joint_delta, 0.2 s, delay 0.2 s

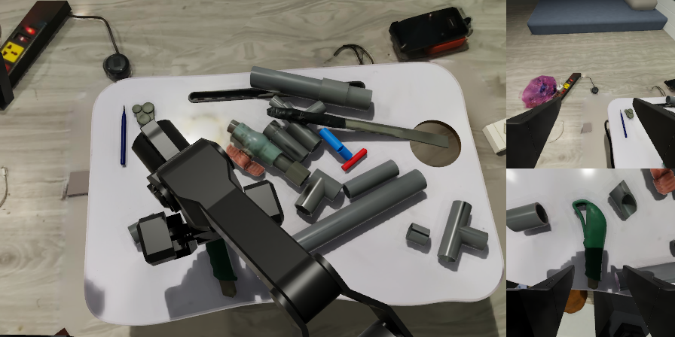R joints 40 92 63 -62 0 21, 205 -61 73, -2 -2 -100, 32 -95 1, 58. L joints 1 70 75 -43 0 -1, 357 235 301, 79 1 -61, 2 -100 1, 86. Camera 28 -117 840, 34 0 -94, 1 -100 0

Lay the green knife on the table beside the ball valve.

R507507505503499519499
